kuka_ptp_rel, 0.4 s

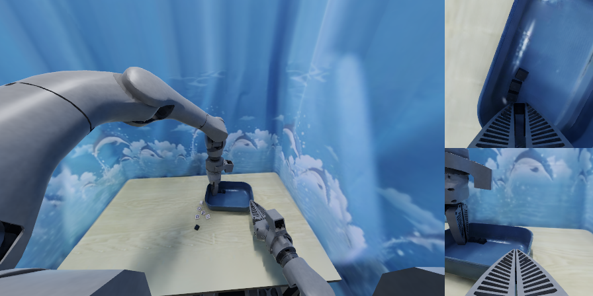R joints -123 -3 -9 -130 -6 -3 4, 270 -110 62, 94 22 -26, 23 -97 0, 0. L joints -37 3 138 -74 -92 52 -25, 373 79 19, 0 7 -100, -95 -32 -2, 15. Base. Camera -120 24 602, 86 1 -51, 0 -100 -1

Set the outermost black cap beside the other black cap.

L: PTP_REL {A1 -1.33, A2 0.13, A3 -0.03, A4 -0.69, A5 0.00, A6 0.19, A7 -0.83}
L: GRIP(12.4)
